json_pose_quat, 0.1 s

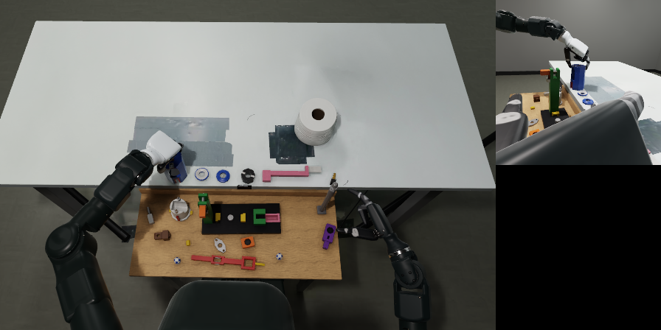R 422 -280 198, 30 95 2, 95 -30 8, 97, tips -13 46 193, -3 161 188, -19 101 133, -40 110 125, -61 122 120. L 591 225 107, -11 -23 -97, 85 -52 2, 68, tips 62 73 159, 54 172 156, 50 112 118, 72 114 107, 94 120 97. Camera 77 -37 1145, 44 2 -90, 5 -100 0
{"right": {"position": [0.422, -0.280, 0.198], "rotation": [0.401, -0.547, -0.435, -0.593], "gripper": 0.097, "thumb": [-0.013, 0.046, 0.193], "index": [-0.003, 0.161, 0.188], "middle": [-0.019, 0.101, 0.133], "ring": [-0.040, 0.110, 0.125], "little": [-0.061, 0.122, 0.120]}, "left": {"position": [0.591, 0.225, 0.107], "rotation": [0.072, 0.865, 0.485, -0.104], "gripper": 0.068, "thumb": [0.062, 0.073, 0.159], "index": [0.054, 0.172, 0.156], "middle": [0.050, 0.112, 0.118], "ring": [0.072, 0.114, 0.107], "little": [0.094, 0.120, 0.097]}}

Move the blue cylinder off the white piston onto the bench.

{"right": {"rotation": [0.400, -0.547, -0.435, -0.593]}, "left": {"position": [0.591, 0.225, 0.106], "rotation": [0.072, 0.867, 0.482, -0.104], "gripper": 0.090, "thumb": [0.061, 0.063, 0.155], "index": [0.054, 0.178, 0.155]}}
